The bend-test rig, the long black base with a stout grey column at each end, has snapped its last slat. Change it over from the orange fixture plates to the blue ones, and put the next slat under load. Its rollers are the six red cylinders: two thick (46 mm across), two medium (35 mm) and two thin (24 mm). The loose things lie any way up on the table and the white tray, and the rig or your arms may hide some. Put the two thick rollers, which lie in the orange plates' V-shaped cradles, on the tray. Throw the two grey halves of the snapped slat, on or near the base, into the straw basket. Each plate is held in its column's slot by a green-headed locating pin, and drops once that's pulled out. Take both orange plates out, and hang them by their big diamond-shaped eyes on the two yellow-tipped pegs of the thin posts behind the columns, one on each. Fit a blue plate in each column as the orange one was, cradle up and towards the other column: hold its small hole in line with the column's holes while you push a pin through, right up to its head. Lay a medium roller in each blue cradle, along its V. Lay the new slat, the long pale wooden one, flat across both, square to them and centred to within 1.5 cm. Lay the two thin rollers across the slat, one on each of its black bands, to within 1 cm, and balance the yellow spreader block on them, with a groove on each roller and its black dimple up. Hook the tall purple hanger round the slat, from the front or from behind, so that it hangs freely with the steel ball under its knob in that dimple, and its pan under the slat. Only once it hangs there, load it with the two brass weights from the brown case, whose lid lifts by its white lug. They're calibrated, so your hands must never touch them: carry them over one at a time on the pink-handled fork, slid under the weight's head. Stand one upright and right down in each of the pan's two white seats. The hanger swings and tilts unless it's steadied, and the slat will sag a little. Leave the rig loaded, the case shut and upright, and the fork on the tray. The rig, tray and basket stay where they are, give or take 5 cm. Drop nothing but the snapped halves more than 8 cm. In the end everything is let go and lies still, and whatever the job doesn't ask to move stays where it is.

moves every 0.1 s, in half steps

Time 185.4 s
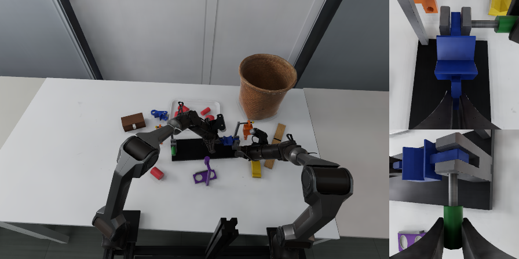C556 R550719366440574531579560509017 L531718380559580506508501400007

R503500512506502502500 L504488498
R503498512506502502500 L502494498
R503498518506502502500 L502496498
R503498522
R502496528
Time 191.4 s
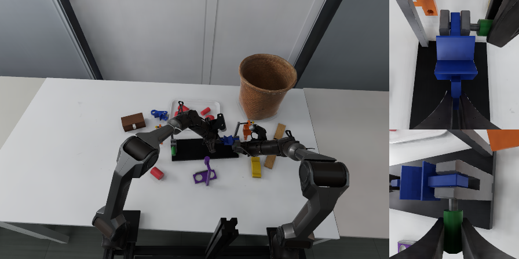C556 R549719371439572532578562511017 L531717380559580506508501400007

R508494538506506498500
R508494538506506498500
R506494538506508498500
R506494538506508498500
R508494538508508498500
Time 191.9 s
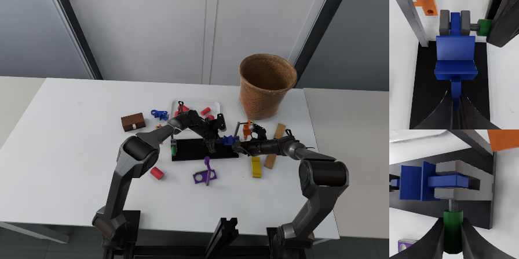C556 R549719372438573531578562511017 L531717380559580506508501400007

R508494538508508498500
R508494538508508498500
R508494538508508498500
R508494538508508498500
R508494538508508498500
R508494538508508498500
R508494538508508498500
R508494538508508498500
R508494538508508498500
R508494530506506498500
R507494524506506498500
R505496518504504500500
R503496512
R505496514
R504498508504502498500
R502498502502502500500
hold
R502498504
R502498504
R502498504502502500515
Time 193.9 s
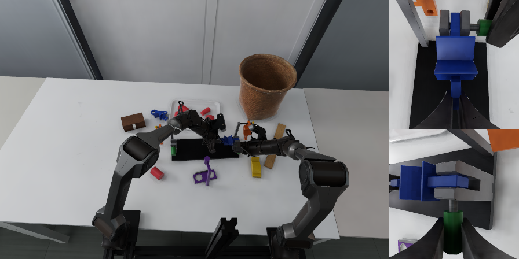C556 R549719371438573531578562511020 L531717380559580505508501400007

R502498506502502500515
R502500506502502500508
R502500504
R502498504
R502500504
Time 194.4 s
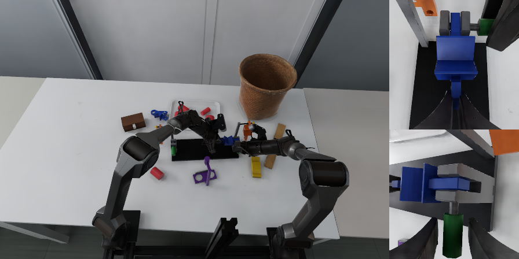C556 R549719372438572531578562512031 L531717380559580505507501400007

R502500504
R504500504
R504500504
R502500504
R502500504
R502500504
R504500504
R504500504
R502500504
R502500504
R502500504
R502500504
R502500504
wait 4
R518482491
R533464480498500498500
